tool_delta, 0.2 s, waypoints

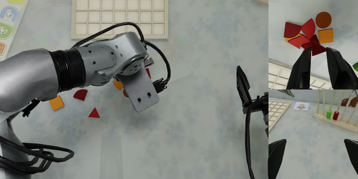R 241 576 117, -16 32 94, 99 1 17, 82. L -25 644 118, -6 100 -3, -88 -7 -48, 20. Camera 686, 0 99 13, 100 0 0

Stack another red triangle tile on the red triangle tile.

R500500500500500500500 L518528501505500503488
